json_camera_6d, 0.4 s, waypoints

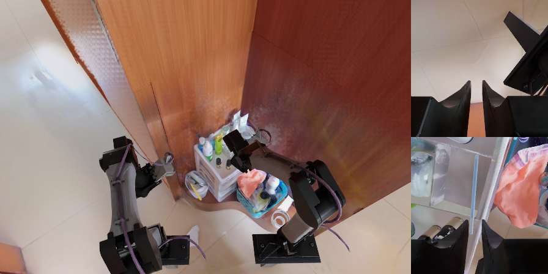R 144 113 972, 19 6 98, 78 60 -19, 16. L -213 196 815, 25 46 85, 47 71 -52, 13. Camera 1160, -2 -57 -82
{"right": {"position": [0.144, 0.113, 0.972], "rotation": [0.600, -0.798, -0.064, 0.777, 0.599, -0.191], "gripper": 0.016}, "left": {"position": [-0.213, 0.196, 0.815], "rotation": [0.846, -0.531, 0.038, 0.469, 0.711, -0.524], "gripper": 0.013}}

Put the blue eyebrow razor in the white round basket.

{"right": {"position": [0.142, 0.113, 0.977], "rotation": [0.600, -0.798, -0.059, 0.777, 0.599, -0.194], "gripper": 0.017}, "left": {"position": [-0.213, 0.195, 0.816], "rotation": [0.847, -0.531, 0.037, 0.469, 0.711, -0.524], "gripper": 0.012}}
